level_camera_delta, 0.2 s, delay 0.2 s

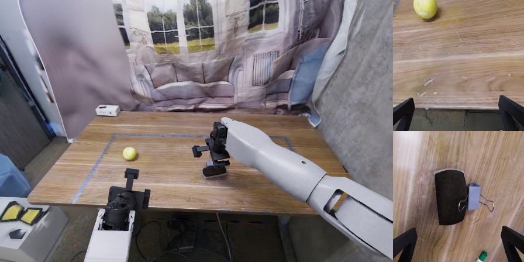R 83 614 598, -8 96 28, -23 -29 93, 89. L -237 634 437, -11 62 78, 98 18 -1, 89. Base. Camera 746, 0 61 79, 100 0 0

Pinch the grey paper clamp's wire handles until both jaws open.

R500500500500500500500 L500500500500500500499 B520500500
